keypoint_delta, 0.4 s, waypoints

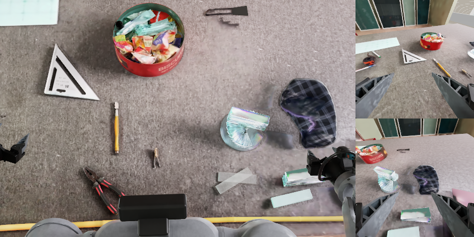R 393 1186 362, -13 67 74, 99 8 10, 70. L -445 1158 406, 29 58 76, 94 0 -35, 83. Camera 1376, 0 93 36, 100 0 0

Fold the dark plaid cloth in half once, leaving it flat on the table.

R498526544565515511530522455
